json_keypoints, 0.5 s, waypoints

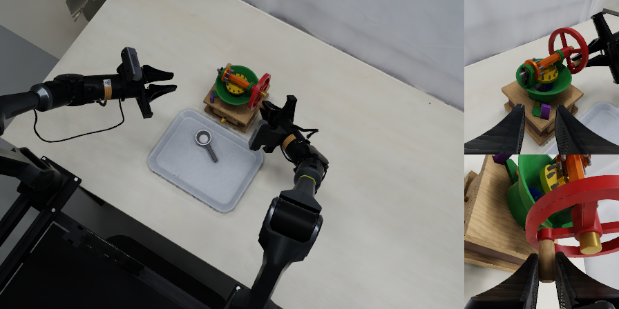R 445 -70 119, 46 78 -41, 64 2 76, 13. L 341 143 209, 70 -61 -37, -65 -76 0, 26. Camera -31 -272 1307, 26 17 -95, 54 -84 0
{"right": {"points": [389.3, -164.2, 168.5, 434.5, -70.5, 106.4, 455.7, -69.8, 131.6]}, "left": {"points": [257.2, 215.6, 254.1, 326.5, 125.7, 209.1, 356.3, 160.1, 209.3]}}

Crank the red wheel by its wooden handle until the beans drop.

{"right": {"points": [418.8, -164.7, 166.7, 465.8, -71.0, 106.6, 484.0, -70.4, 128.4]}, "left": {"points": [257.2, 215.6, 253.9, 326.4, 125.5, 208.9, 356.5, 160.2, 209.1]}}
